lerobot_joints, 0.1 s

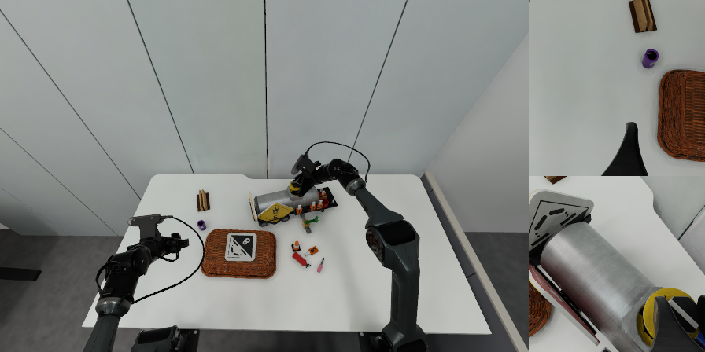R joints 14 125 -108 32 45 -64, 520 -81 211, 37 56 -74, 86 -50 6, 24. L joints 9 54 -37 -6 38 3, 257 338 257, 60 5 -80, 12 -99 3, 60. Camera -60 24 955, 63 2 -77, 1 -100 -2
{"right_j1.pos": 14.5, "right_j2.pos": 125.0, "right_j3.pos": -108.4, "right_j4.pos": 32.5, "right_j5.pos": 45.5, "right_j6.pos": -64.5, "right_grip.pos": 24, "left_j1.pos": 8.6, "left_j2.pos": 53.7, "left_j3.pos": -37.2, "left_j4.pos": -5.5, "left_j5.pos": 37.8, "left_j6.pos": 2.9, "left_grip.pos": 60}

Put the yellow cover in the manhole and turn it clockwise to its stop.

{"right_j1.pos": 13.8, "right_j2.pos": 126.2, "right_j3.pos": -108.8, "right_j4.pos": 33.2, "right_j5.pos": 46.7, "right_j6.pos": -65.3, "right_grip.pos": 0, "left_j1.pos": 8.7, "left_j2.pos": 53.8, "left_j3.pos": -36.5, "left_j4.pos": -3.9, "left_j5.pos": 36.7, "left_j6.pos": 2.7, "left_grip.pos": 60}
